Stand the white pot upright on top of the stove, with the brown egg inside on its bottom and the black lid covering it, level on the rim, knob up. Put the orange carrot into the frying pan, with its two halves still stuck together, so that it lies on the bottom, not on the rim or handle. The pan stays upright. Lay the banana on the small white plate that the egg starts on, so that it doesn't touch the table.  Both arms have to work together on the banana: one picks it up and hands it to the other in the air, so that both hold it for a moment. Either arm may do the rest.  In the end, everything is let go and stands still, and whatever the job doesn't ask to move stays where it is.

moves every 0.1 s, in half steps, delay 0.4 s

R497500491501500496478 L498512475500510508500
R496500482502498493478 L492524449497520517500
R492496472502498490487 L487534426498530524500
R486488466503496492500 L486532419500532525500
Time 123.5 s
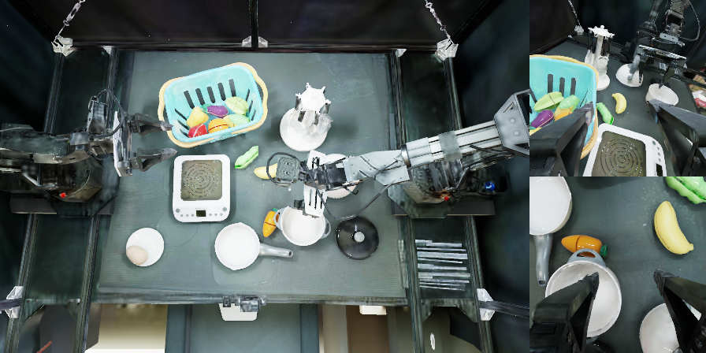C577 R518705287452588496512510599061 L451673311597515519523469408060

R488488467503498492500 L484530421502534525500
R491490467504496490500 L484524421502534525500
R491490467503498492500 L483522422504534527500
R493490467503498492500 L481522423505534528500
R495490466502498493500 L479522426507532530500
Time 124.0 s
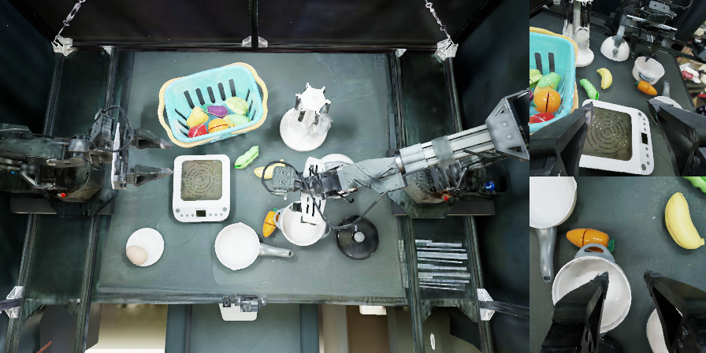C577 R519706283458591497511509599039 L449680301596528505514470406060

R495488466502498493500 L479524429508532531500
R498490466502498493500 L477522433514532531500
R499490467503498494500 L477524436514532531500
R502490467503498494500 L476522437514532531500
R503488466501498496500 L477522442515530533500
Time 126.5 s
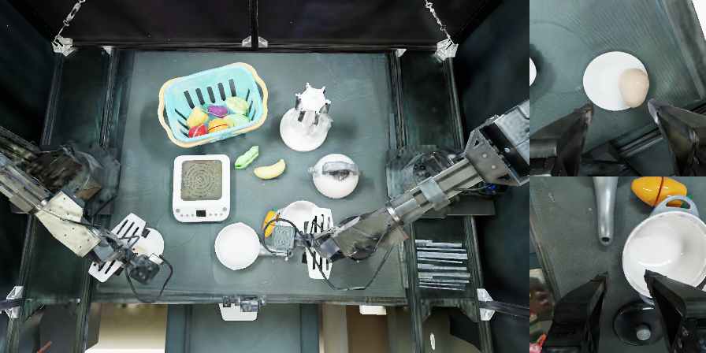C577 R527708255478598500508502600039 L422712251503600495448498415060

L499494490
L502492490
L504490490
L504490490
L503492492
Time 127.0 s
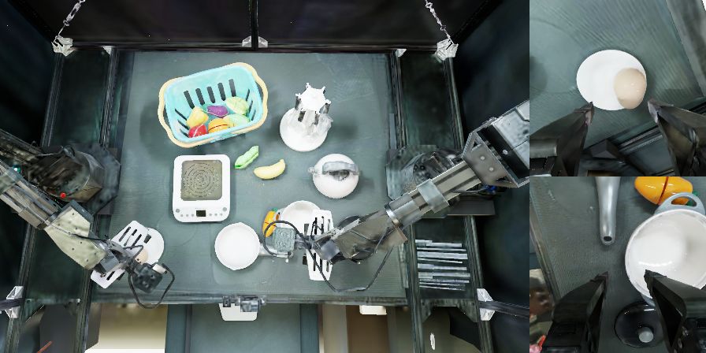C577 R528710254478598500507502600039 L420714250497600502445500416060

L500494494
L501494496
L501496499
L501496499
hold
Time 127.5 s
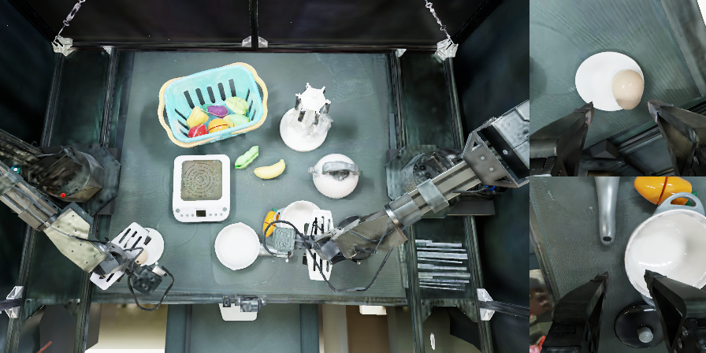C577 R528710254478598500508502600039 L421714249498600502444500417060

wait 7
R499516501499496499500
R496528501500494497500
R494534503
R493534504501496499500
R494530508
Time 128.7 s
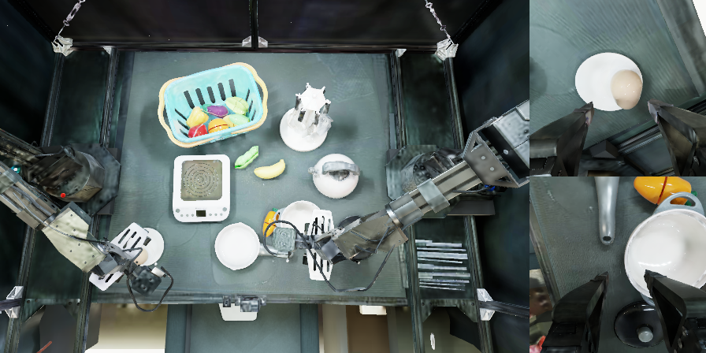C577 R528710254478598500507502600039 L421713249498600501444500417060

R493526510501496499500
R493526510
R493524510
R496524507501498499500
R496518507
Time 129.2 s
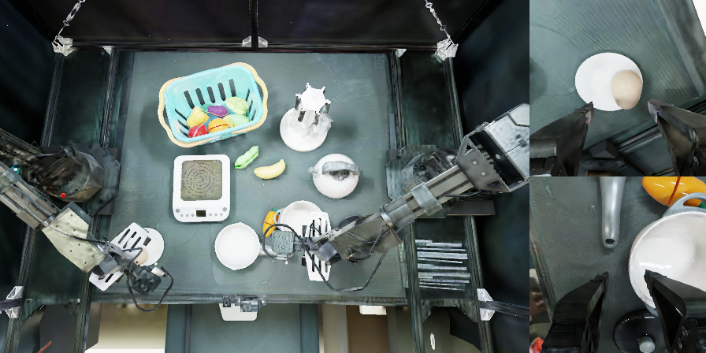C577 R527714254478598499504502600039 L421713249498600501444500417060

R497512508
R498510507
R496508507
R497508506
R498506507
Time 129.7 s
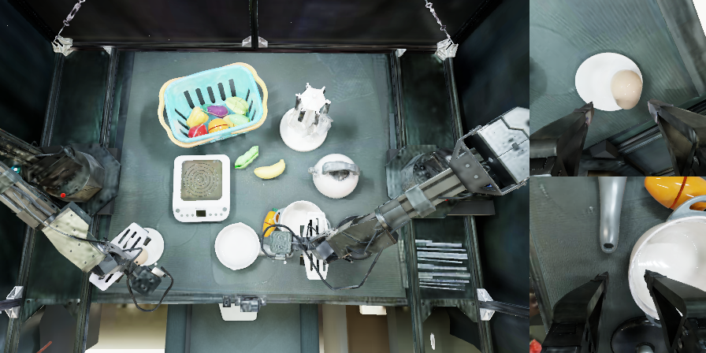C577 R527718254478598499502502600039 L421713249498600501444500417060

R499502504
hold
hold
hold
R500500500499500499461
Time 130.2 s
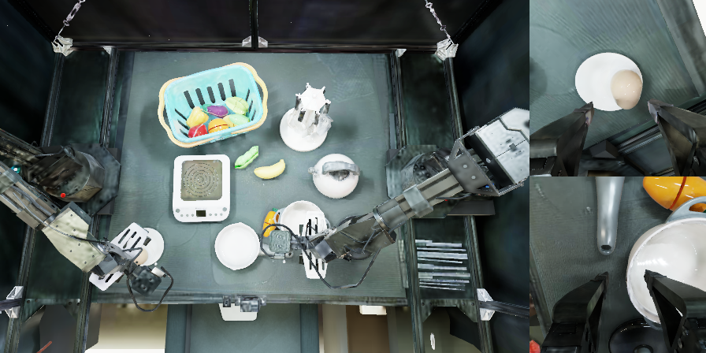C577 R526719255478598499502501600039 L421713249498600501444500417060

R500500500500500500461
R500500500500500500476
hold
hold
hold
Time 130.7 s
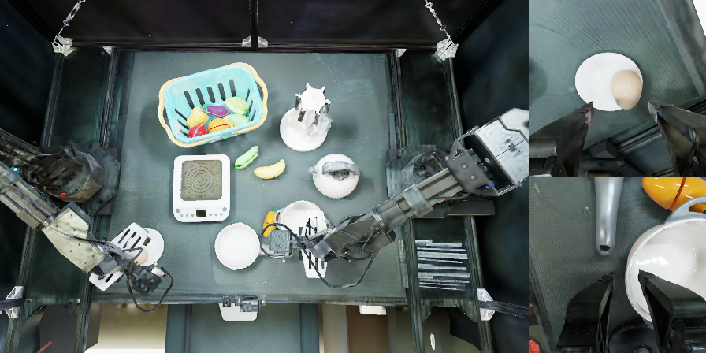C577 R526719255479598499502501600015 L421713249498600501444500417060

hold
R499462499
R499426499
R482406504499498501499
R460402508496494504499
R440428519497492503499
R426446527496492504499
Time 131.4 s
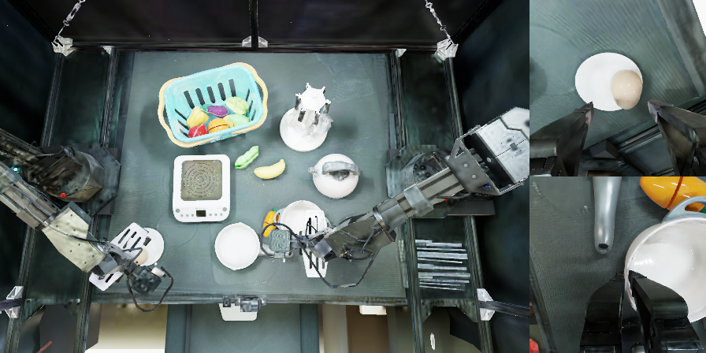C577 R527717256480598500502500600002 L421713249498600501444500417060

R420464530497490503499
R419474531497490503499
R419478531497490503499
R419478528497492503499
R417478530497492503499
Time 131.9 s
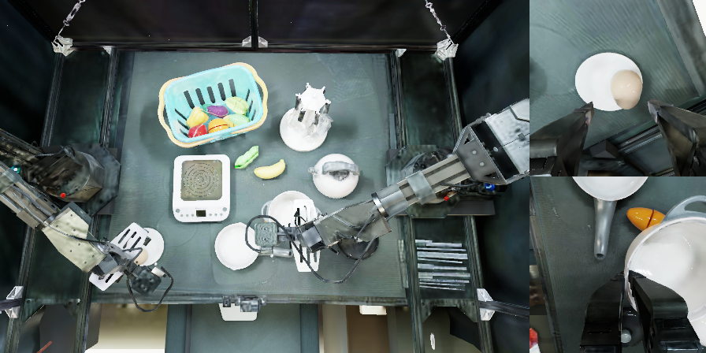C577 R518703260480598498495501600002 L421713249498600501444500417060

R417480530497490503499
R417480530497490503499
R417482530499490504499
R417480530499490504499
R416480531497490506499
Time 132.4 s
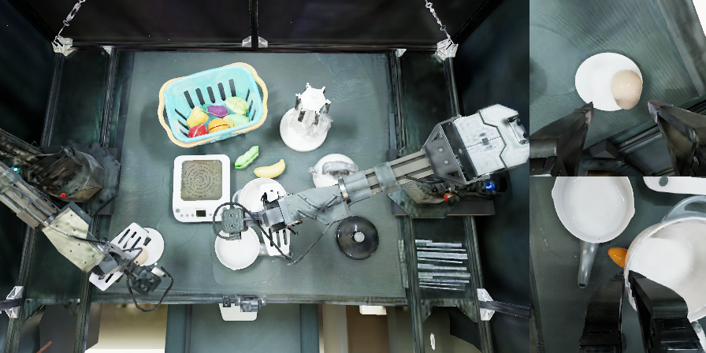C577 R501701267481598497486501599002 L421713249498600501444500417060

R416482531497490503499
R416480531499490504499
R443480519497494506499
R452484516497494506499
R449480513497494506499
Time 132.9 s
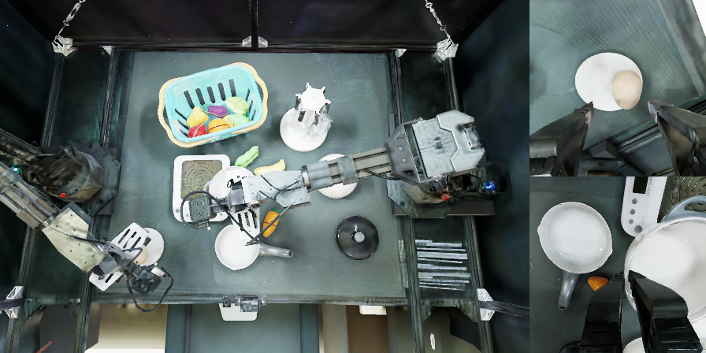C577 R484700275481598495477501597002 L421713249498600501444500417060

R449482516497494506499
R462482512499496504499
R470484509497498506499
R472486505497496506499
R472486505498496507499
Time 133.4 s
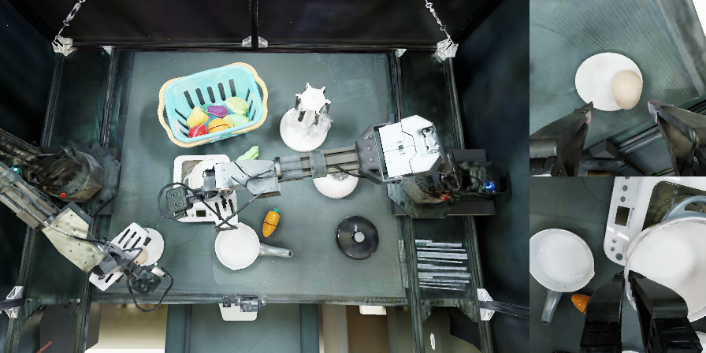C577 R473701280482598494471501596002 L421713249498600501444500417060

R474486505498498507499
R476482504498498507499
R479484504497498506499
R480482505
R479480504497498506499
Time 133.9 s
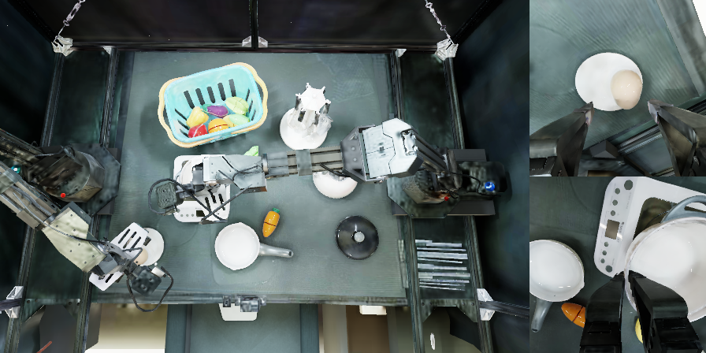C577 R468703282482598493469501595002 L421713249498600501444500417060

R482476501498498507499
R490478498
R492476497
R492474497498500507499
R492474497498500507499
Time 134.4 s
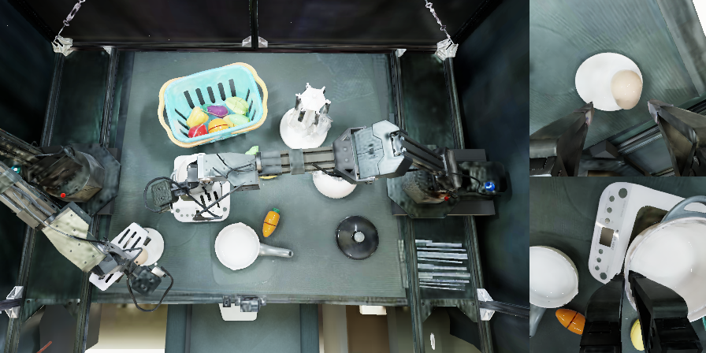C577 R465705284482598493468501595002 L421713249498600501444500417060

R492476497
R493476498
R494476500
R496478499
R497482500
R500488500
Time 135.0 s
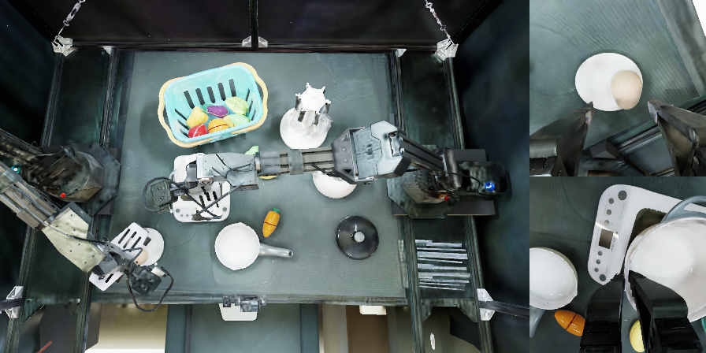C577 R464705284482598493467501595002 L421713249498600501444500417060

hold
hold
hold
hold
hold
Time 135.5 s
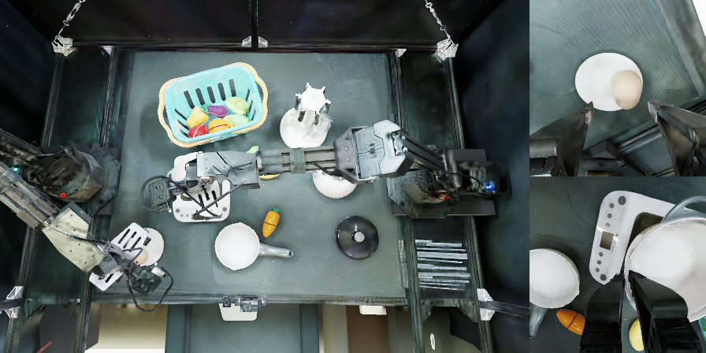C577 R463702283480598492467501595002 L421713249498600501444500417060

hold
R500504500
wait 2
R500504500
R500518503
R499528504503500500499
R500538506
R501538504504500499499
R504538504
R503536506
R503536503504500496499
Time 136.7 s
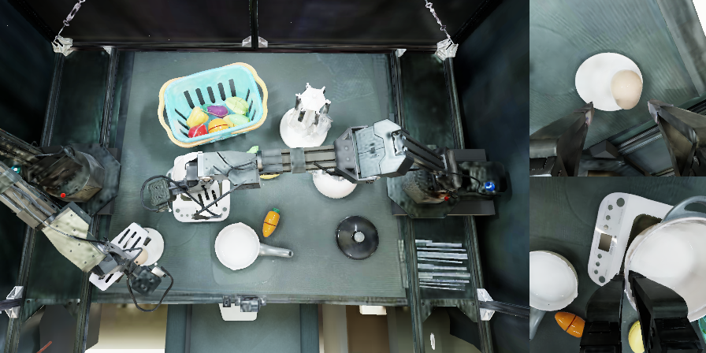C577 R463703284478597492467500595002 L421713249498600501444500417060

R503536503
R506542503503500494499
R506538500
R506534500
R507528499
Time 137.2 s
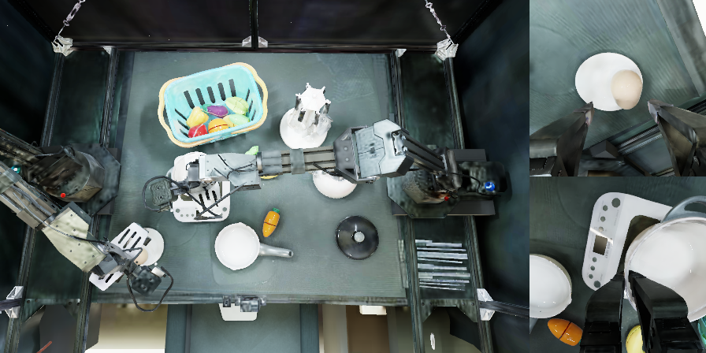C577 R462706285477597494467498595002 L421713249498600501444500417060

R507526499
R507524499
R506526500
R506518500
R504510499
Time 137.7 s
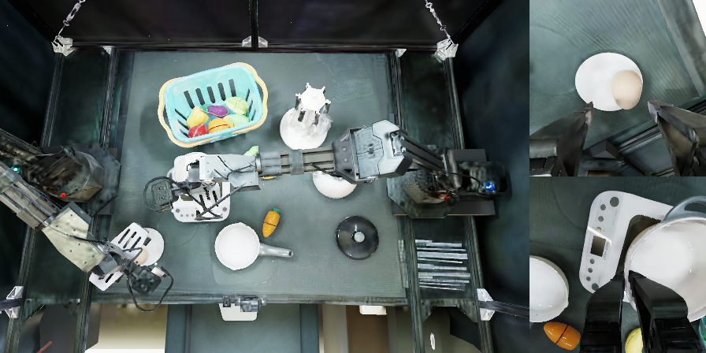C577 R462708285477597495467497594002 L421713249498600501444500417060

R503510500
R504510499
R501508499
R504508499501500499525
R504508499501500499525
R501506499500500500517
R499498496
hold
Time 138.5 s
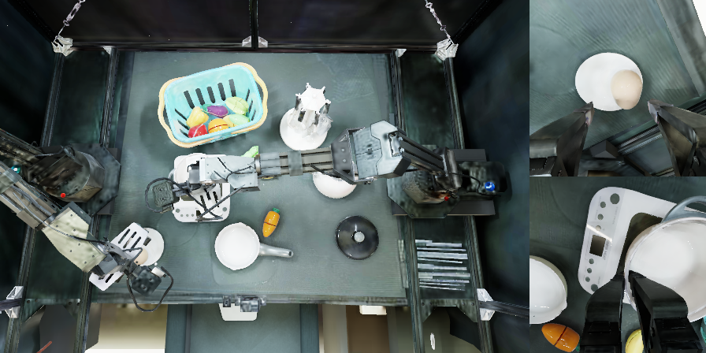C577 R462710285478597495467497594005 L421713249498600501444500417060

R499496499
hold
R507462502500498500500
R516432499501494499500
R533416496503480497500
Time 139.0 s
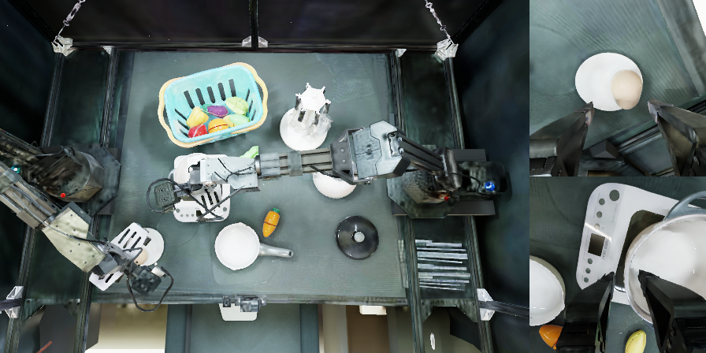C577 R463712286479598496467497594025 L421713249498600501444500417060

R544412488507468499500
R561438477509460497500
R574468470509458494500
R577490464507458493529
R576498466506460494529
R575508469506460494517
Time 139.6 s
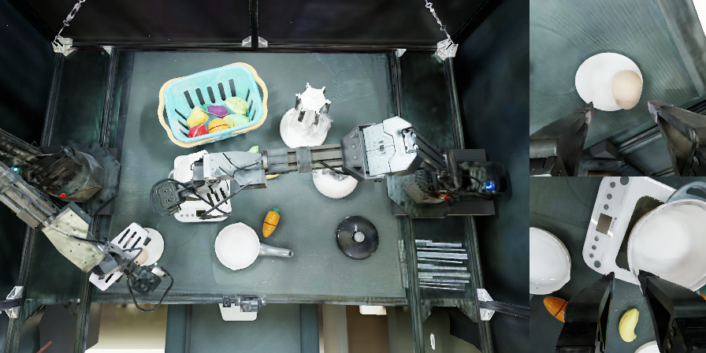C577 R469702286483599496456496590025 L421713249498600501444500417060

R575512469506458494500
R574518467504458493500
R573520469504458493500
R546512478503474494500
R541514479501476496500
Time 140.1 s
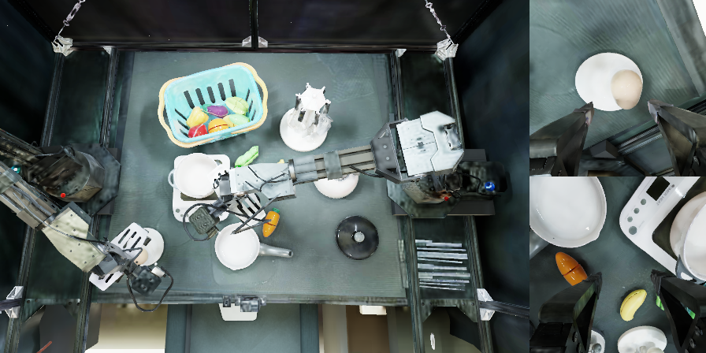C577 R486703279490599497431495572054 L421713249498600501444500417060

R538516482501476496500
R540518481501474496500
R529512483500480497500
R524512488500484497500
R519512490501486499500
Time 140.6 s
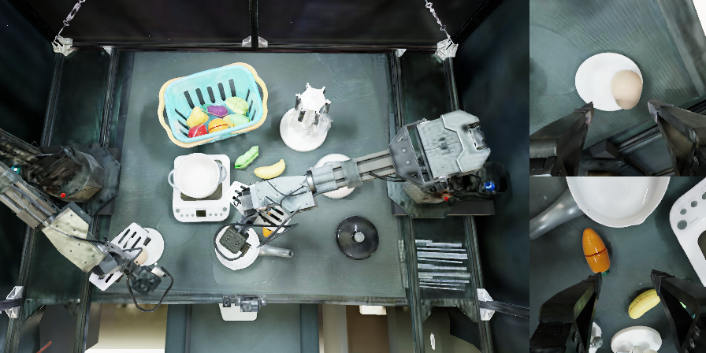C577 R497707275495600498417497556054 L421713249498600501444500417060

R516514490501486499500
R513512490500486497500
R513510490500486497500
R514512492500488497500
R513512490500488497500
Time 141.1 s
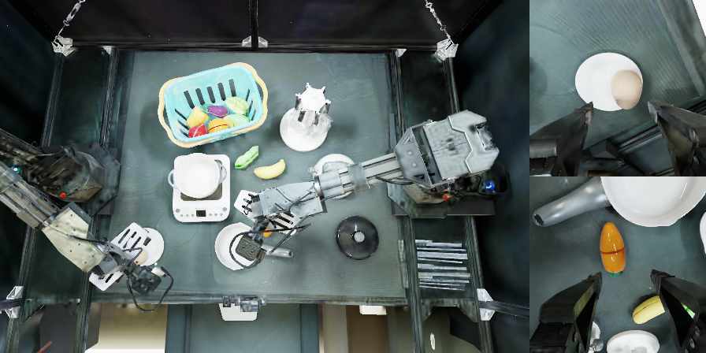C577 R503711272498600499410499543054 L421713249498600501444500417060

R514512492500488497500
R509508494501492499500
R506504494
R506504494
R504502496
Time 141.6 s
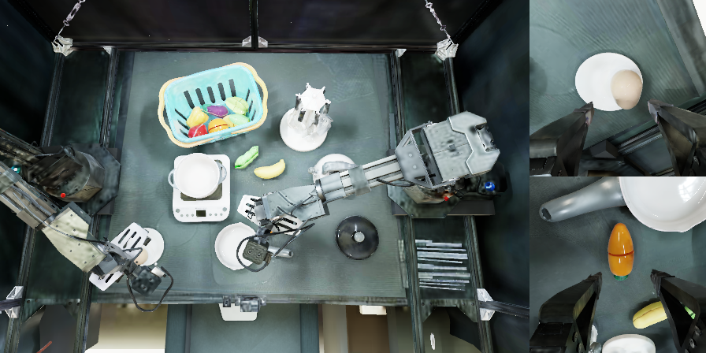C577 R506714272500600499407500536054 L421713249498600501444500417060

R503500497
R501500496
hold
hold
hold
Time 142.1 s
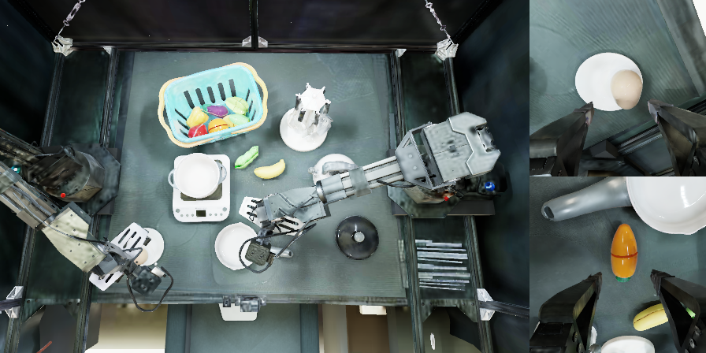C577 R506715271500600499406500535054 L421713249498600501444500417060

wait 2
R501518501500502500500
R500532503
R501540504
R501540504499504499500
R503536506
